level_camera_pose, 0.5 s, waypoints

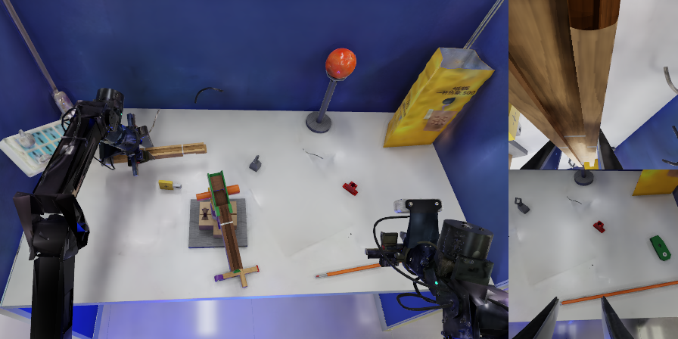R 321 607 254, -4 72 70, 100 0 6, 37. L -217 783 546, 38 88 28, -19 -22 96, 26. Camera 853, 7 84 54, 100 -8 0
R580652314496572570600500506037 L446696387538588528481478596026

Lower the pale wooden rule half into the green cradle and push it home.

R570647325480565574597505522037 L461668380539584538511455589015
